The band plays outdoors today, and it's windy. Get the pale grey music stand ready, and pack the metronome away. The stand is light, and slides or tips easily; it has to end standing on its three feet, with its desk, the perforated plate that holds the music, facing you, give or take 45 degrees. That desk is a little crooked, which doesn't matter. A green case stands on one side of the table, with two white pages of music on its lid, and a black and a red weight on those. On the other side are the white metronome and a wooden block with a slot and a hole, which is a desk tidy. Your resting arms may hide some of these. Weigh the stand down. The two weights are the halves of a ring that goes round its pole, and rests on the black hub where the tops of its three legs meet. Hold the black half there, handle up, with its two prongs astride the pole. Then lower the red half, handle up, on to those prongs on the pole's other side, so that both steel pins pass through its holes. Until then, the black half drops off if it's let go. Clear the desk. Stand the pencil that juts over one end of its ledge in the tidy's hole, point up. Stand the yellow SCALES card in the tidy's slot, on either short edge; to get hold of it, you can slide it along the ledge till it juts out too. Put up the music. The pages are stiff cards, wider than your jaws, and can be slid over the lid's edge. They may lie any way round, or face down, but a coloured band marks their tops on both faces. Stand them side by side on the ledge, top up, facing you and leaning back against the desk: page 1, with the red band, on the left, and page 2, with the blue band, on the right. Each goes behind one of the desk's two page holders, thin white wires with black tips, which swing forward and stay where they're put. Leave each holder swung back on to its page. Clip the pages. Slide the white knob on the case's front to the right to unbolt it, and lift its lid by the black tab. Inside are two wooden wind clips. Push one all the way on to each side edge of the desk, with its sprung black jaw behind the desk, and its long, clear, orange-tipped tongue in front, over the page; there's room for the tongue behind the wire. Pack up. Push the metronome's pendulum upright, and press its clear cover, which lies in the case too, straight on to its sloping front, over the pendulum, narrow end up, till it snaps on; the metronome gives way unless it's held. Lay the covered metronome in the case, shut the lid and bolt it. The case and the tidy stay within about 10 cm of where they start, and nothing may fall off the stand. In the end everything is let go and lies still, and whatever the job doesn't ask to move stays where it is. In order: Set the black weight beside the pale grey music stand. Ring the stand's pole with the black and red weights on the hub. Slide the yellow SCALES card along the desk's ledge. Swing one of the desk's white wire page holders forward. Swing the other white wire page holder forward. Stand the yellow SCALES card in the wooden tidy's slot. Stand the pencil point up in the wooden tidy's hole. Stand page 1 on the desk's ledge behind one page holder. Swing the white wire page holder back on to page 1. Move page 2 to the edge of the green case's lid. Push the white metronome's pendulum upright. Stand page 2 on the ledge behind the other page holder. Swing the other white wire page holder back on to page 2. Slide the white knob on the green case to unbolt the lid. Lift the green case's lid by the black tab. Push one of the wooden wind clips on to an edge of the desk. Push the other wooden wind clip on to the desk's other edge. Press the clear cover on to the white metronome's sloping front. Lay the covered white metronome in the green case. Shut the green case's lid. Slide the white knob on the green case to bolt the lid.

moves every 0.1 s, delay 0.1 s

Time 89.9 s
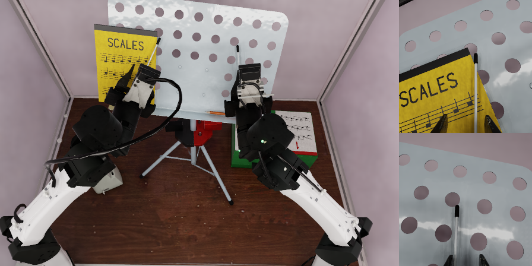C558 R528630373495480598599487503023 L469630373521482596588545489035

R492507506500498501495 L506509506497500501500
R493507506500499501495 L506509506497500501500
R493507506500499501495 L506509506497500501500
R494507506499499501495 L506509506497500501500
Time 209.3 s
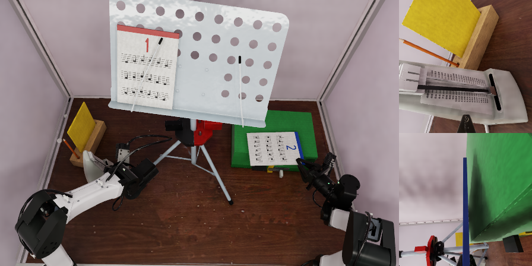C558 R590739373443508582503600493005 L422745364437548561571567522000

R514501508502509500497 L515496489501498496500
R514501508502509500497 L509496493501498496500
R514501508502509500497 L506496497501498496500
R514501508502509500497 L506496499501499496500
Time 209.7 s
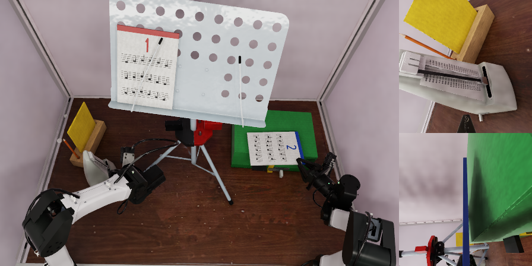C558 R590739373443507582503600493005 L425745361436548560571567523000

R514501508502509500497 L507496500501500496500
R513501507502508500497 L508497501501500496500
R511498505502507500497 L508497501501500496500
R507496504502504499497 L508497501501500496500
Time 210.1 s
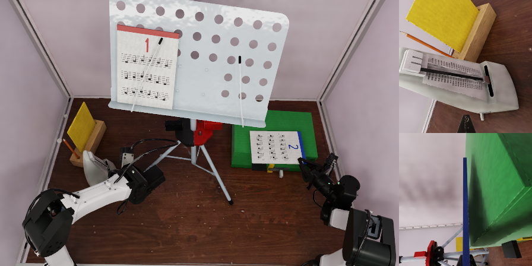C558 R592740374447507584502600493005 L425744360435548560571567523000

R504496502502503499497 L508497501501500496500
R503497502 L508497501502501496500
R503497502 L509497501502501496500
R502497501 L509497501501501496500
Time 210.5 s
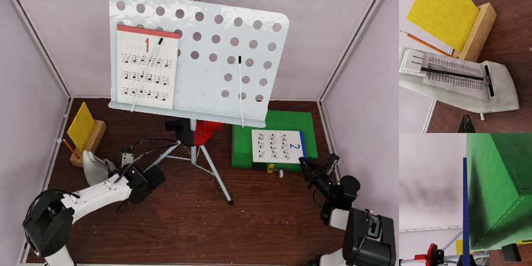C558 R593740375449507585502600493005 L425744360435548560571567524000

R502497501 L509497502501501496500
R502497501 L509497502501501496500
R502497501 L509497501501501496500
R502497501 L509497501501501496500
R502497501 L509497502501501496500
R502497501 L509497502501501496500
R502497501 L509497501501501496500
R501497501 L509497501501501496500
R500498500 L509497501501501496500
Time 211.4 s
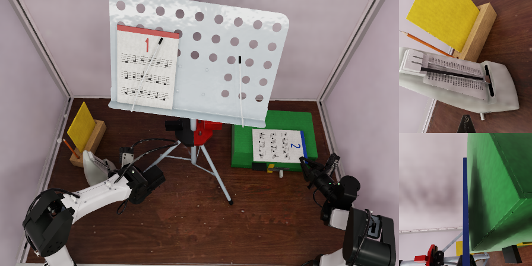C558 R593740375450507586502600494005 L425744360435548560571567524000

L509497501501501496500
L509497501501501496500
L508497501501501496500
L506499501501500496500
